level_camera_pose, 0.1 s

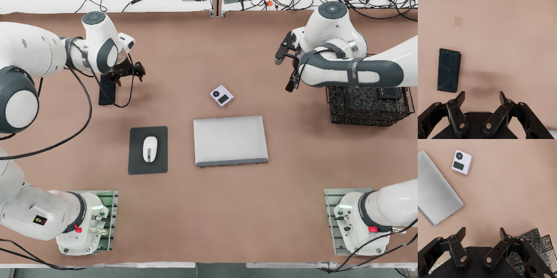R 317 840 520, 2 100 2, 52 -3 86, 88. L -347 936 580, 2 100 -2, 97 -2 23, 88. Camera 1022, -1 95 32, 100 1 0
R579710380502600502552497586088 L413734395502600498597498523088

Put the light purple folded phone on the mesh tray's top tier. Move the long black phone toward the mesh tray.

R568714384502600503556497583088 L403732397502600500598498518088
